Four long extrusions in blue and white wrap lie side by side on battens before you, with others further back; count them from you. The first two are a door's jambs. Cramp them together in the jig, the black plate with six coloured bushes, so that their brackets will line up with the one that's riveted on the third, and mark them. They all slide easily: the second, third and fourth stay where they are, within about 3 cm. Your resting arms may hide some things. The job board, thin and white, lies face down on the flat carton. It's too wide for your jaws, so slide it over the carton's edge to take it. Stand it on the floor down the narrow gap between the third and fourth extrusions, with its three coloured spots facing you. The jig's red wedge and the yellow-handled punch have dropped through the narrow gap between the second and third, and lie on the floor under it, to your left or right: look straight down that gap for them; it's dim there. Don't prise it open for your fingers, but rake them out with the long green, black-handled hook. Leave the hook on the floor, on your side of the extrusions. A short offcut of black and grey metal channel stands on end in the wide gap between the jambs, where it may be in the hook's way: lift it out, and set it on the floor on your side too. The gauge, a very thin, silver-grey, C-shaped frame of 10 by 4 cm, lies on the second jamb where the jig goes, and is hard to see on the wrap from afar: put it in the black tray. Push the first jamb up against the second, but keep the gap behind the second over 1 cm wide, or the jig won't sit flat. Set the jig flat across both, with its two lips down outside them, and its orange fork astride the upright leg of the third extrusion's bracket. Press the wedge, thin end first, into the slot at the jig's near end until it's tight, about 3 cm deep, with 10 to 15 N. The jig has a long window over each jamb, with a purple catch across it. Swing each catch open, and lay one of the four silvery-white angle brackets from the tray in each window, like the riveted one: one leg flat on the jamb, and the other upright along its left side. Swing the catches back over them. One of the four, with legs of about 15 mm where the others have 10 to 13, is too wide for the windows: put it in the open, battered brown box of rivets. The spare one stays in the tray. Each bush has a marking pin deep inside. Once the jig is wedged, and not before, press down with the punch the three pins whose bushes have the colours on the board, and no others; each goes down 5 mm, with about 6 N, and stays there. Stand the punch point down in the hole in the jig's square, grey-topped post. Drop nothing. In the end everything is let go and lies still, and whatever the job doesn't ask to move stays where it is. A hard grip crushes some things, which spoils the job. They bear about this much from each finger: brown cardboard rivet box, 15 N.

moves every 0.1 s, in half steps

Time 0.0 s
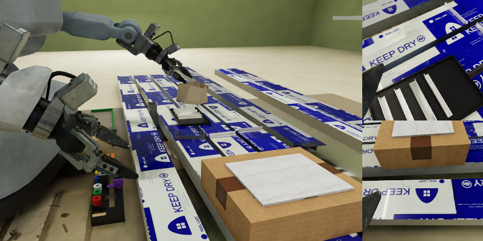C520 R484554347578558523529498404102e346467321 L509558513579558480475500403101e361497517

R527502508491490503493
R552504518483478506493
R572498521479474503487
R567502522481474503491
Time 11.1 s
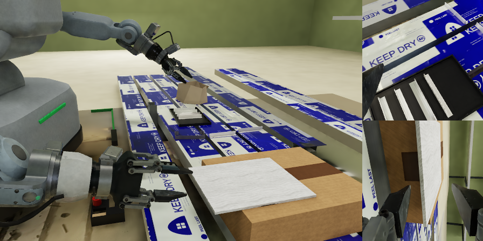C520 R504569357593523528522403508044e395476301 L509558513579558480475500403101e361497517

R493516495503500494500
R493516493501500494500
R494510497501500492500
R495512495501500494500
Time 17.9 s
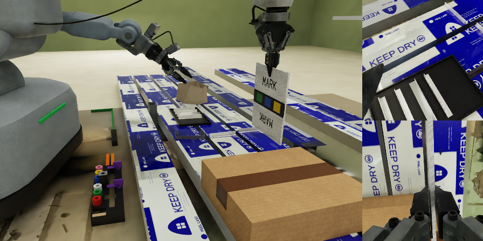C520 R558538431503600502596496528005e488453369 L509558513579558480475500403101e361497517

R503526490
R501522496
R500524498
R496528499e501494504
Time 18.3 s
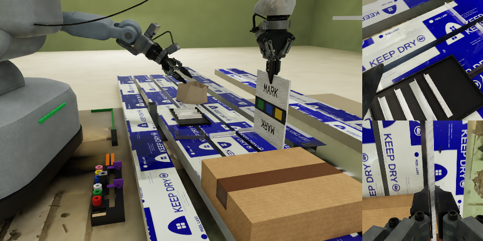C520 R558542431503600502596496528005e488453371 L509558513579558480475500403101e361497517

R496522497e504488503
R501516492
R501516496
R498518500
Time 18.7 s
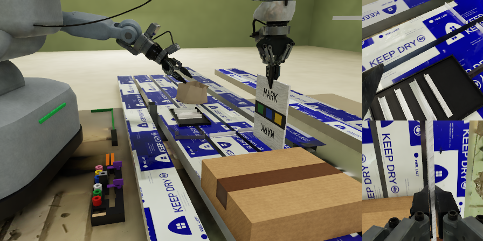C520 R559545430504600501596496528005e488452372 L509558513579558480475500403101e361497517

R496518499
R496512497e504490503
R496508497e504486501
R501502492
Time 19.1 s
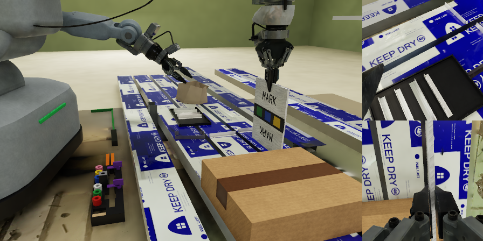C520 R558547430503600501596496528005e488451372 L509558513579558480475500403101e361497517

hold
hold
hold
R498508500
R498512500
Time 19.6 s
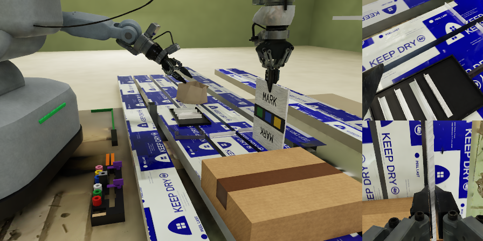C520 R558548430503600501596497528005e488451372 L509558513579558480475500403101e361497517

R498516500
R498516500
R498516500
R498516500
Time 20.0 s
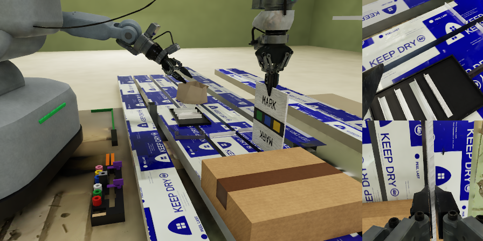C520 R558550430503600501596497528005e488452373 L509558513579558480475500403101e361497517

R498516500e501494504
R498516500e502494502
R501512494
R500514498
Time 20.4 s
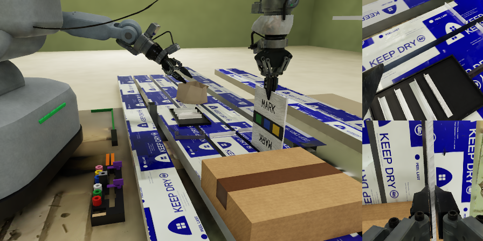C520 R558553430503600501596497528005e488452374 L509558513579558480475500403101e361497517

R498516500
R498516500
R498516498
R498516498500500498496
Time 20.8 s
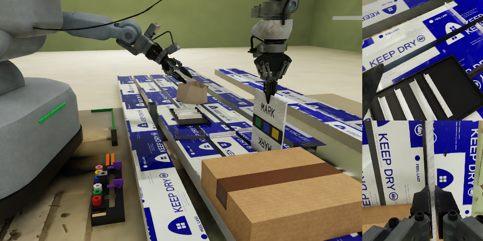C520 R558556430503600501596496528005e488454375 L509558513579558480475500403101e361497517

R498516500
R496516497
R498516498
R498516498
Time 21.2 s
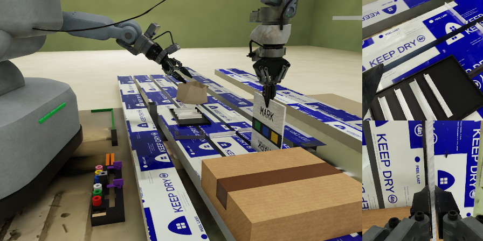C520 R558558430504600502596496528005e487455374 L509558513579558480475500403101e361497517

R498516498
R498516498500500498496
R498516498e501500496
R496516497
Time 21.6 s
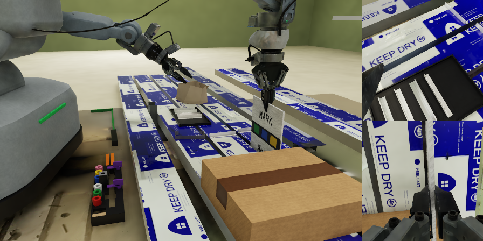C520 R557561430505600502596495528005e487456374 L509558513579558480475500403101e361497517

R501514494
R500514498
R498516500500500498496
R498516500
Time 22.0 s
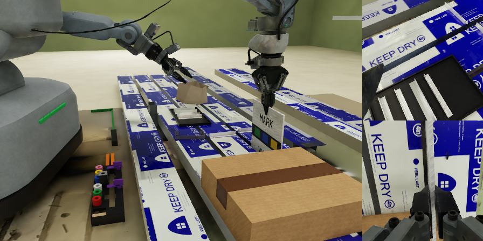C520 R558563430506600502596494528005e487457375 L509558513579558480475500403101e361497517

R496516497
R498516498
R498516498
R498516500500500498496
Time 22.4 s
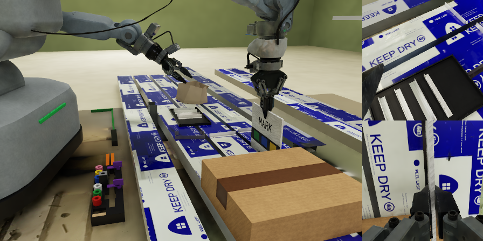C520 R557566430506600503596493527005e486458375 L509558513579558480475500403101e361497517

R498516498
R497516495
R499516496
R500516498498500498496
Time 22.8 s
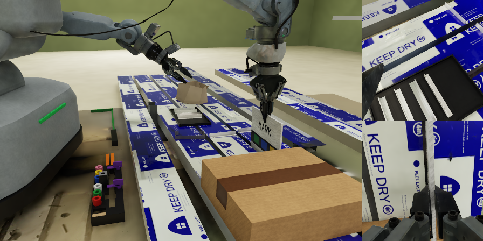C520 R557569430507600503596493527005e486460375 L509558513579558480475500403101e361497517

R500516500
R498516500
R498514500
R498512498e495512495
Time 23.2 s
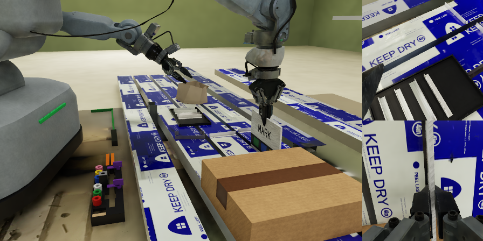C520 R557571430508600502596492527005e485461376 L509558513579558480475500403101e361497517

R500510498500498498496e495512495
R495510503
R498508500
R500508500
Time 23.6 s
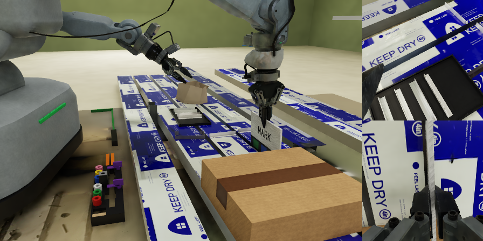C520 R557573430508600502596491528005e485463376 L509558513579558480475500403101e361497517

R500500500
R500500500
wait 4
R500500500500500500526
R500500500500500500526
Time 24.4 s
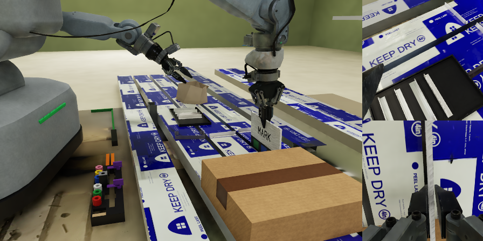C520 R557573430508600503596491528016e485463376 L509558513579558480475500403101e361497517

R500500500500500500521
R500500500500500500507
hold
hold
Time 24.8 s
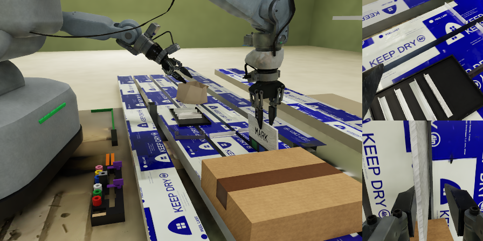C520 R557573430508600503596491528030e485462375 L509558513579558480475500403101e361497517

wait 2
R496458499
R490414497
R479412491506498503510
R457438487509498505510
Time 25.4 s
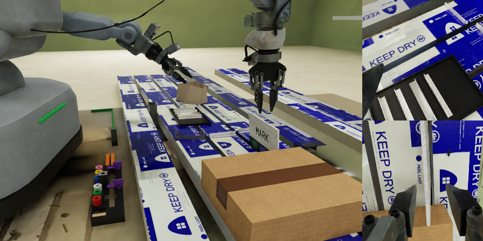C520 R555560427507600504596492527035e486457365 L509558513579558480475500403101e361497517

R443474473509498509519
R441490475511498510515
R443498475511498510522
R451502478509498507515
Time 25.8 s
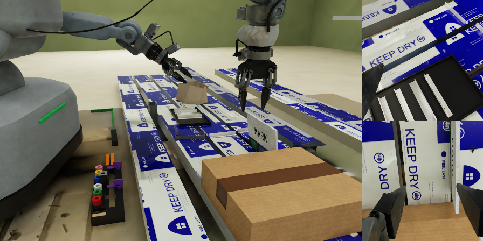C520 R544557421501599510596496527058e483456351 L509558513579558480475500403101e361497517

R460500484507498505509
R475500494506498503500
R481500495506500503513
R481500495505500505513
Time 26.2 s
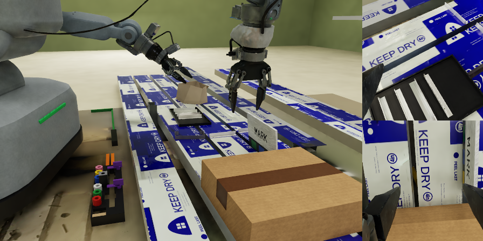C520 R540557420499599514596497528066e481457345 L509558513579558480475500403101e361497517

R481500489503500505509
R483500493
R483500493504500503500
R483502493
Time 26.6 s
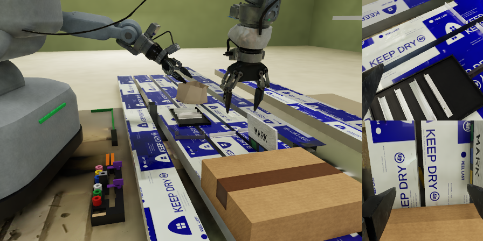C520 R537557418497599515596499528074e480457342 L509558513579558480475500403101e361497517

R485502492504500503500
R486500496e500490490
R492500499e501488494
hold
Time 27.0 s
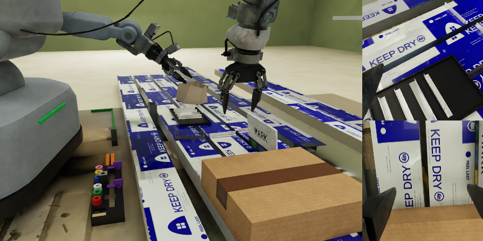C520 R535557417496598517596499527074e479456339 L509558513579558480475500403101e361498517

hold
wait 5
R473506494504500503500 L499506480501496506500
R447514492508500503500 L498512457500492514500
R431522489508500503500 L504506436498492514500
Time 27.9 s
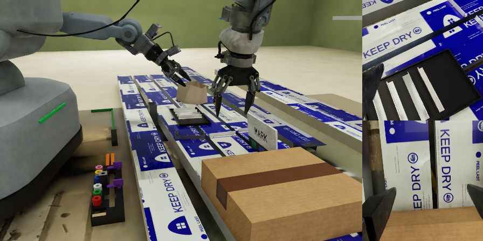C520 R528559415495598520596499527074e476457334 L508561508575564483480499402101e362499515

R428520497510500503500 L507502438500490512500
R430516497510500503500 L505504440500490514500
R430516493510500503500 L503504438500492514500e534492556
R432516496510500502500 L505504440500492514500e557458632
